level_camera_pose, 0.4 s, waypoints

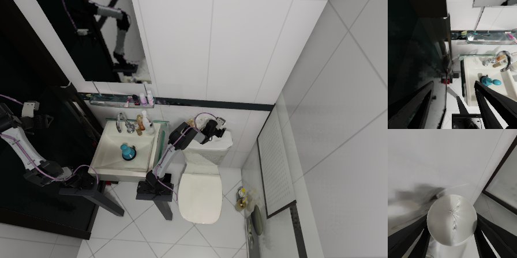R 194 1160 797, 62 43 65, 73 0 -69, 63. L -768 808 607, 5 67 74, 100 0 -6, 72. Camera 1302, 0 83 56, 100 0 0
R549790449562543565573500431063 L308702402505567574600500494072

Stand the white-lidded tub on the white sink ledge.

R549783450563538567573500431022 L308702402505567574600499494071
